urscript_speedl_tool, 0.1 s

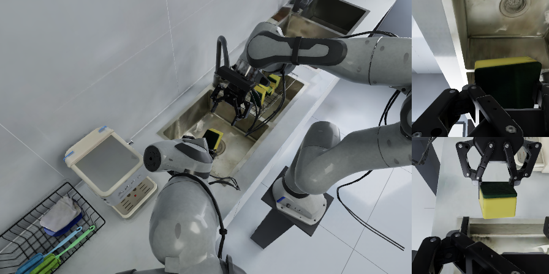R 58 763 541, -42 75 -51, -77 1 64, 87. L 6 855 476, 43 74 51, -77 0 64, 55. Camera 1236, 0 85 52, 100 0 0

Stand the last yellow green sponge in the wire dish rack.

speedl(in_tool([-0.002, -0.006, 0.060, 0.00, 0.00, 0.00]), a=5) # right
rq_move(0) # right
speedl(in_tool([0.000, 0.000, 0.000, 0.00, 0.00, 0.00]), a=5) # left
rq_move(213) # left
